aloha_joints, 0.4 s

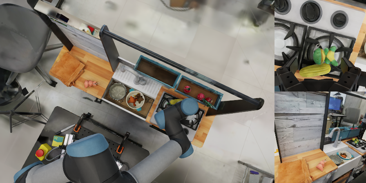R joints -216 -36 75 -129 -90 127, 680 -336 231, 0 0 -100, -28 96 0, 78. Camera 532 -157 1312, 13 7 -99, 47 -88 0
[-3.778, -0.620, 1.312, -2.257, -1.571, 2.223, 0.92]

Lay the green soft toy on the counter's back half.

[-3.760, -0.620, 1.302, -2.247, -1.571, 2.239, 0.92]
